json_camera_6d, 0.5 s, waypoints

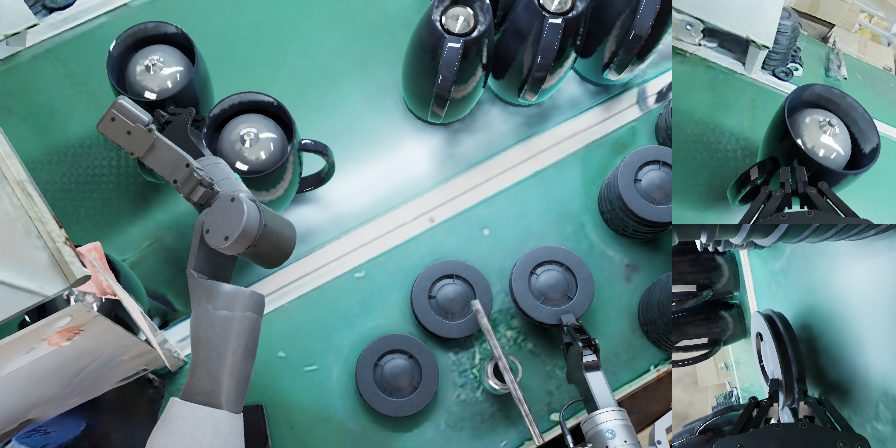R 309 135 1041, -15 -74 66, 9 65 75, 15. L -217 -127 949, -51 -55 66, 64 -76 -13, 5. Camera 1087, 0 -29 -96
{"right": {"position": [0.309, 0.135, 1.041], "rotation": [0.984, -0.172, 0.038, 0.085, 0.654, 0.752], "gripper": 0.015}, "left": {"position": [-0.217, -0.127, 0.949], "rotation": [-0.570, -0.359, -0.740, 0.642, -0.756, -0.128], "gripper": 0.005}}

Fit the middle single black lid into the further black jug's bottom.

{"right": {"position": [0.181, 0.023, 0.945], "rotation": [0.932, -0.347, 0.107, 0.149, 0.633, 0.760], "gripper": 0.000}, "left": {"position": [-0.217, -0.127, 0.949], "rotation": [-0.569, -0.359, -0.740, 0.642, -0.756, -0.127], "gripper": 0.005}}
